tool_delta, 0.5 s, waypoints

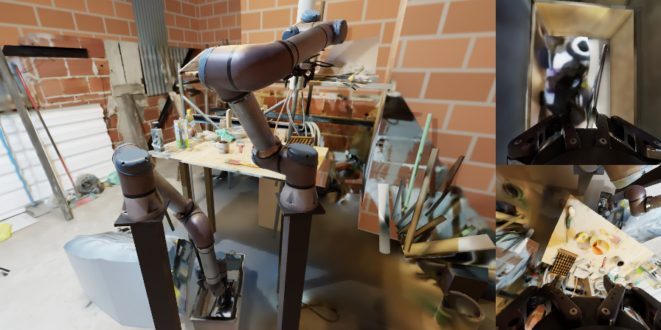R 227 102 1209, -6 88 48, -100 -3 -8, 87. L -173 1370 1087, 0 100 0, -100 0 10, 47. Camera 1443, 0 39 92, 100 1 0

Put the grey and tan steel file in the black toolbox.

L500501368500500500504
